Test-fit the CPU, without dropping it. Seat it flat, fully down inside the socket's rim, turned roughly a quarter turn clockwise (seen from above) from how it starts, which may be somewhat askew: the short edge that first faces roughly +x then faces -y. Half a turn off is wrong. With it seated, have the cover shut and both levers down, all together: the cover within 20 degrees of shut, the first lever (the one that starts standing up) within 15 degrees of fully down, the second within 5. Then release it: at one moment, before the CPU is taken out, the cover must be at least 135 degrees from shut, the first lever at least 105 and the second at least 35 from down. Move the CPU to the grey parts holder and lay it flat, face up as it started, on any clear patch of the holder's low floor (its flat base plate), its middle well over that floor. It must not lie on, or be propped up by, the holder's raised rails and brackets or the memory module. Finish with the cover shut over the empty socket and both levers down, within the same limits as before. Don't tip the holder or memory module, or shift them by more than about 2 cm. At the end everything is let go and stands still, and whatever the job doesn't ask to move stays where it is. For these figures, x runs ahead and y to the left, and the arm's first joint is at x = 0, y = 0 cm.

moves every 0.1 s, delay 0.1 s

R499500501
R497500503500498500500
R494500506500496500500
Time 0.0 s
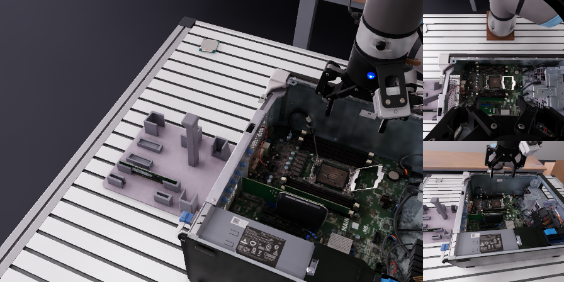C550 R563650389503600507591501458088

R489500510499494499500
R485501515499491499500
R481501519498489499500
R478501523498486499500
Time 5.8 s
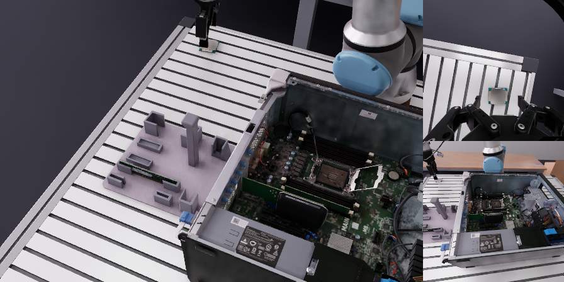C550 R499697508500600500524500597088

hold
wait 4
R500503499499500500485
R500505499500500500485
R500506499500500500485
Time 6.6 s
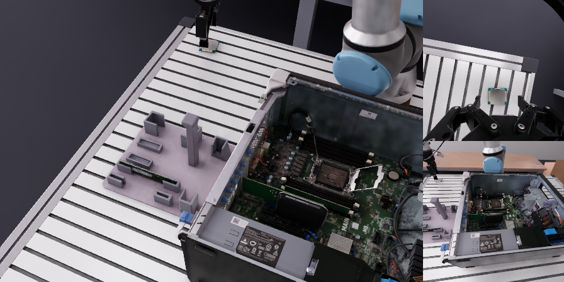C550 R499697509500600500524500597088

R500505499
R500505499500500500481
R501505499500500500485
R501506499500500500485
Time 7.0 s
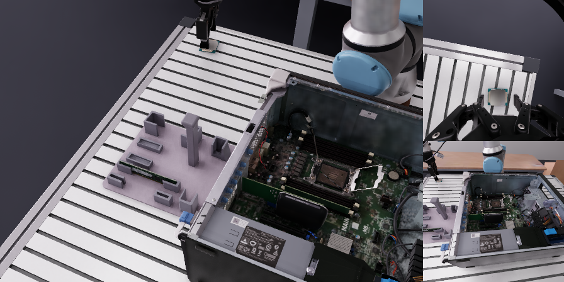C550 R499699508500600500524500597072

R501506499500500500485
R501505499
R500505499500500500488
R500504499500500500488
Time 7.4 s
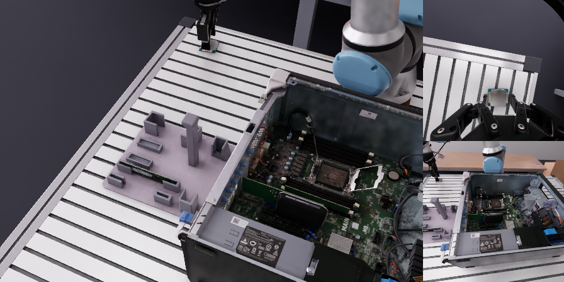C550 R499700508500600500524500597057

R500504499500500500488
R500504499
R500504499
R500503499
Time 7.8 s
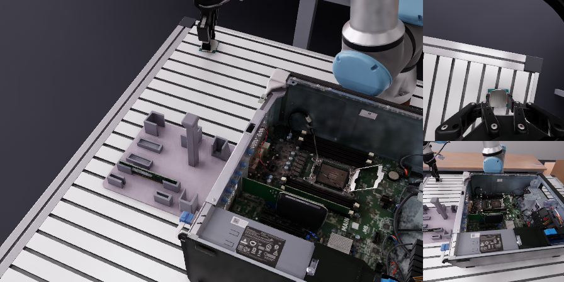C550 R499701508500600500524500597045

R500503499
R500504499
R500503499
R500504499
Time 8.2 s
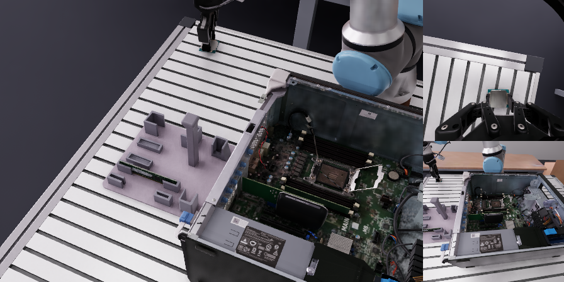C550 R499702508500600500524500597045

R500504499
R500503499
R500502499
hold
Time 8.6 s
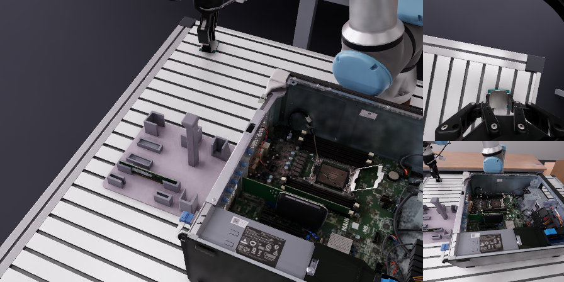C550 R499703508500600500524500597045

hold
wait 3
R500500500500500500482
R500500500500500500482
R500500500500500500482
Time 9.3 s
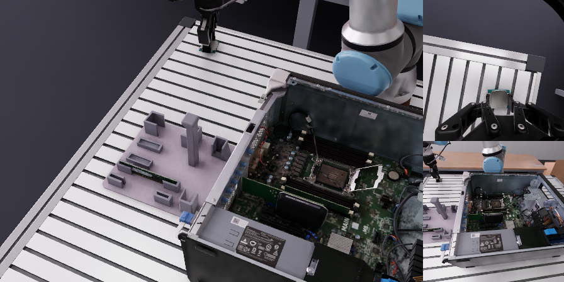C550 R499703508500600500524500597045

hold
R501499499500500500489
R501499499500500500489
R500499499500500500489
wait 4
R500493500
R500487500
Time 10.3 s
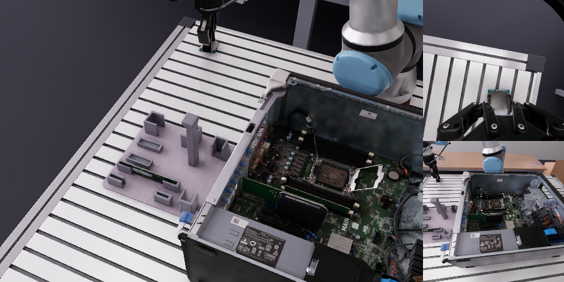C550 R499703508500600500524500597039

R500483500
R500485501
R500489501
R500494501
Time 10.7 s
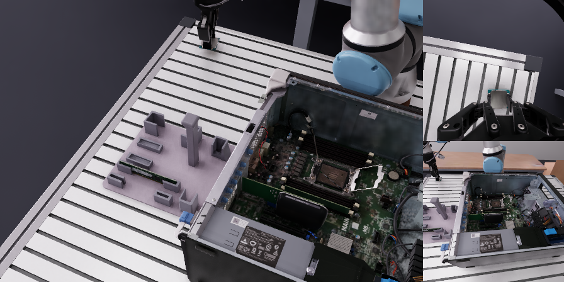C550 R499700508500600500524500597039

R499497501
R499498501
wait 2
R499496496
R496485481
R493470459
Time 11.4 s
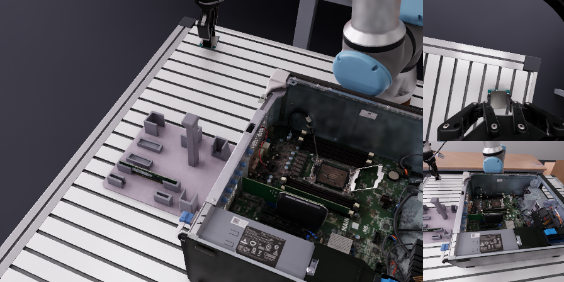C550 R499698507500600500524500597039

R493451431
R498433403500501500490
R501443417
R512432399
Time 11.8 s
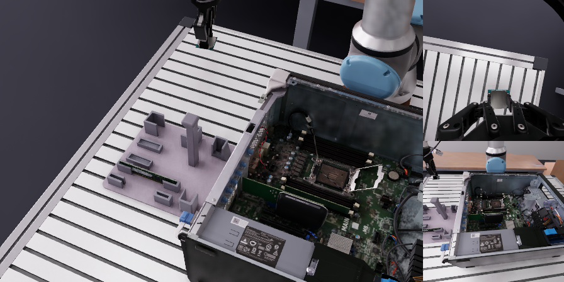C550 R498688493500600500525500597039

R528423384500502500490
R527437404
R546428390
R539447420
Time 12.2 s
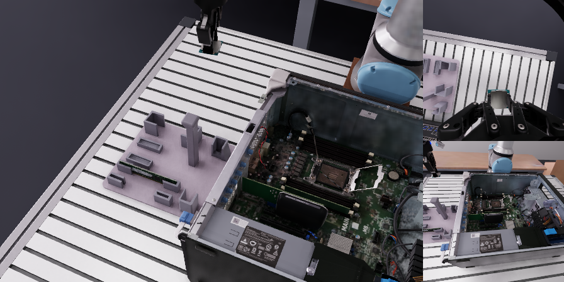C550 R501672468500600500526500597039

R559438408
R581431402500501500490
R571444421
R590441420
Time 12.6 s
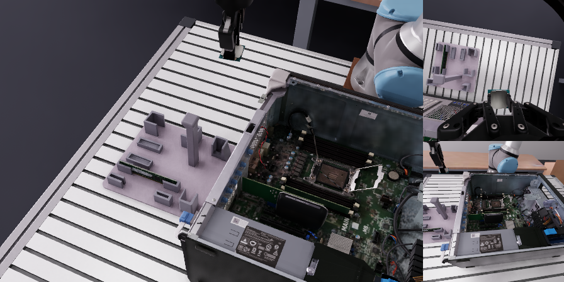C550 R514657446500600500527500596039

R603443428500502500490
R585456447
R593458454
R592463465
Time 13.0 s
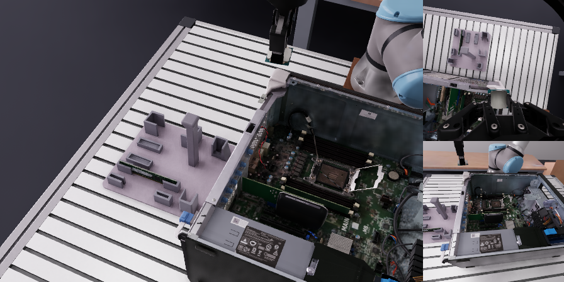C550 R536643428500600500528500596039

R587468473
R572475481
R549484489
R529491495
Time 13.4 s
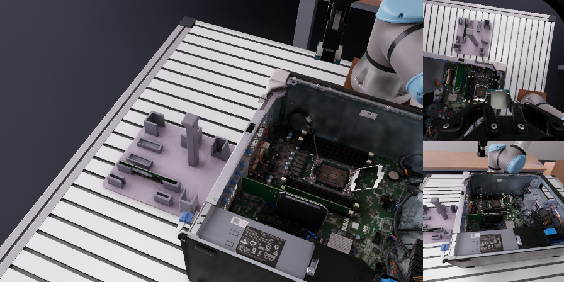C550 R556636420500600500528500596039

R515495498
R507497499
R503499500
hold
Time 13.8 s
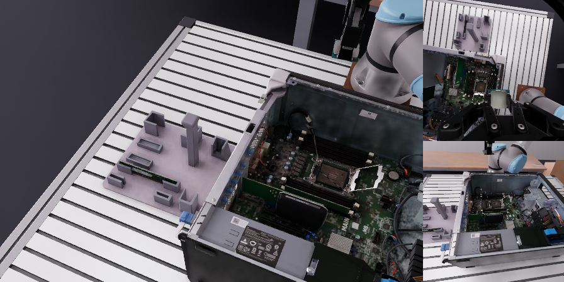C550 R561634419500600500528500596039

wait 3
R499501499500501500490
R498502498500503500490
R496505497500506500490
R494510495500509500490
